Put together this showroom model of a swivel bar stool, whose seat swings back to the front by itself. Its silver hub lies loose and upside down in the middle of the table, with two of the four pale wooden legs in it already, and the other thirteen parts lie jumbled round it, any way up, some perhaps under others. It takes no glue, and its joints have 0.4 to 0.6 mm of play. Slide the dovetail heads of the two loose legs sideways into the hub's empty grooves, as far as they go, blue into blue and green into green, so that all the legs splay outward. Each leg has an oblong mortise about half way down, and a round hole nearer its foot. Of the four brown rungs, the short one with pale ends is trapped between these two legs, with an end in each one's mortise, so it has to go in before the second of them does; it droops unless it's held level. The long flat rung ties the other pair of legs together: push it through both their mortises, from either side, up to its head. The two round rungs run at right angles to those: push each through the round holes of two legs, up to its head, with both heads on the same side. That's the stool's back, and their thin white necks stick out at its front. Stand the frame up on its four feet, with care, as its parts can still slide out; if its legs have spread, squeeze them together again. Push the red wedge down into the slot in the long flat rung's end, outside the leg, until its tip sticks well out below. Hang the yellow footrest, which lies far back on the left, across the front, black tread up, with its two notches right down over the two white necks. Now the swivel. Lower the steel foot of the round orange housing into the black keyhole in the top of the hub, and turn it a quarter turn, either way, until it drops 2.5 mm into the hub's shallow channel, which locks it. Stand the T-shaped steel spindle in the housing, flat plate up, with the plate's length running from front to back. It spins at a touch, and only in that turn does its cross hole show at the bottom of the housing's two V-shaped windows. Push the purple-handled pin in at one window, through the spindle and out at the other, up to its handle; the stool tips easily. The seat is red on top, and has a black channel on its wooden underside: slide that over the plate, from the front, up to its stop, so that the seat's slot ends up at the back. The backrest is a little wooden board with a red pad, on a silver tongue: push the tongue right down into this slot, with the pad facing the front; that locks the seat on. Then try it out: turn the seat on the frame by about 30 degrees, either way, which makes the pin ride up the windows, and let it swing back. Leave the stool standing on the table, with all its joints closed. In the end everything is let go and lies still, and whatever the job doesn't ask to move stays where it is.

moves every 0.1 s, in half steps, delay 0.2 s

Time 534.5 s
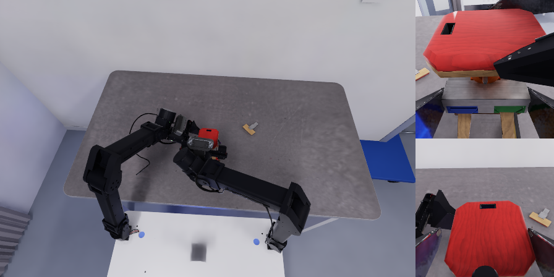C560 R497693359514538592599500485087 L495707360593535486485499401078

hold
hold
hold
hold
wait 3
L498500506
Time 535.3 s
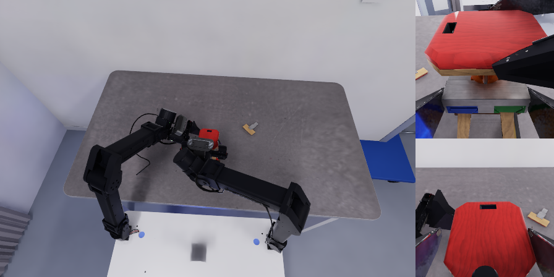C560 R498693359515538591599499485087 L495707359593534485485497401078

L498500506
L498500506
L498500506
L498500506
R499494486502498500500 L498500506
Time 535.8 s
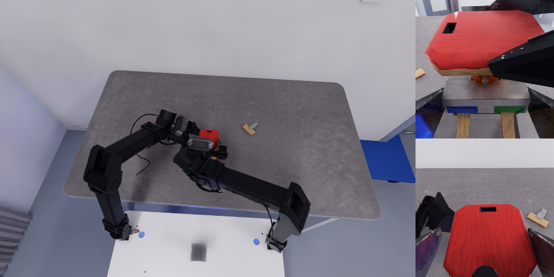C560 R498693359515537592599499485087 L495707359593534484484496401078

R497486472504496500500 L498500506
R496482462 L498500506
R498482458 L498500506
R500482460 L498500506
R502476462502504500500 L498500506
R504468464504506502478 L498500504
